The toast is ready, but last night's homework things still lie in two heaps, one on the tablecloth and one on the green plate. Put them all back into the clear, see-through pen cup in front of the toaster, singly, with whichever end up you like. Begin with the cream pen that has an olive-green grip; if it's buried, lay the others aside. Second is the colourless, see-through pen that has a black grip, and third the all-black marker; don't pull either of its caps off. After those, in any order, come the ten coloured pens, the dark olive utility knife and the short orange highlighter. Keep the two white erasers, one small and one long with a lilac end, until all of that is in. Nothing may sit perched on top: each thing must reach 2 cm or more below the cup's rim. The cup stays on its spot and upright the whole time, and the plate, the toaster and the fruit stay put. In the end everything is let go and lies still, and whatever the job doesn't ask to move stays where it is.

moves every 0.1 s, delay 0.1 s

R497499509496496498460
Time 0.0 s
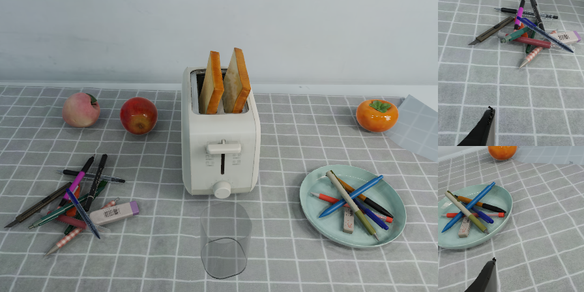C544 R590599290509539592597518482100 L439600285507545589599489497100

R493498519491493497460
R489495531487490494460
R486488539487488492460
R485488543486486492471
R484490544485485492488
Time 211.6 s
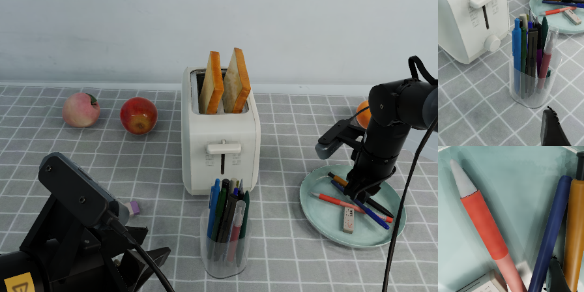C544 R571629358511599510570486570024 L487583301553556563576502435028

R487501507
R489501505
R493500503
R493500503
R492500503
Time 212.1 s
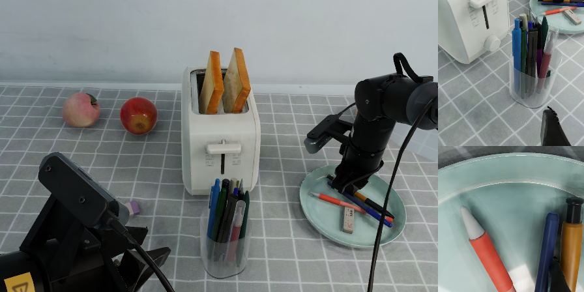C544 R567629361511599510570486570024 L487583301553556563576502435028

R491500504
R491500504
R494500502
R496500501
R497501500
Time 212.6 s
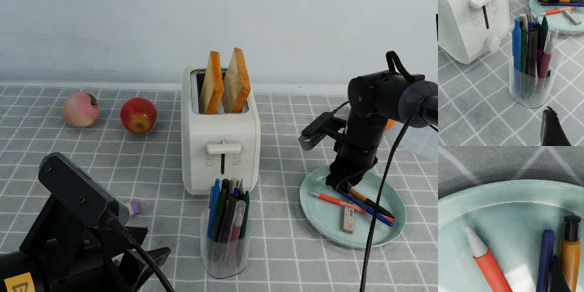C544 R565629363511599510570486570024 L487583301553556563576502435028

R497500500
R497500500
R497500499
R497500499
hold
hold
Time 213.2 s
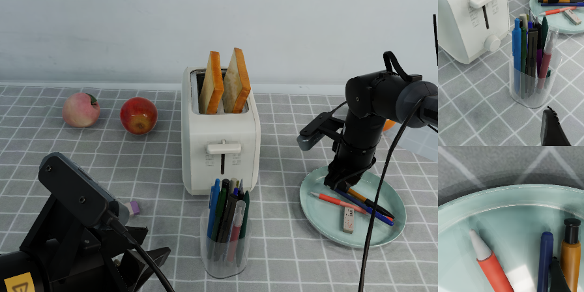C544 R564629363511599510570485570024 L487583301553556563576502435028

hold
hold
R501501500
R501502500
R501502500
R500502499
R501502499
R501503499
R501502499
R501502499
R501502499
R500502499
R500502499
R500502499
R501502499
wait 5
R500501499499500500495
R500501499499500500495
R500501499499500500494
R500501500500501501494
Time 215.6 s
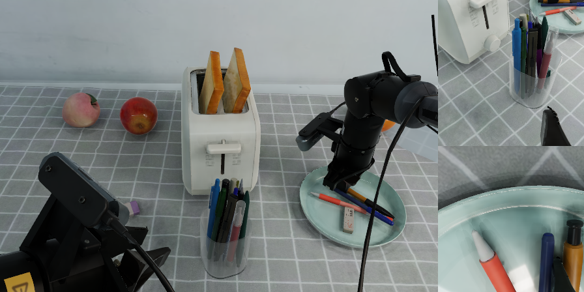C544 R564629363511599510570485570020 L487583301553556563576502435028

R500501500500501501494
R500501500500501500494
R500500500500500500494
R500500500500500500495
R501500500500500500495
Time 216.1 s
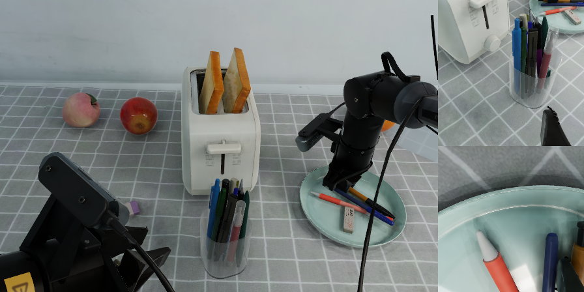C544 R564629362511599509570485570010 L487583301553556563576502435028

R501500500500500500495
R501500500500500500495
R501487500500500500507
R500474500
R497456496504501501500
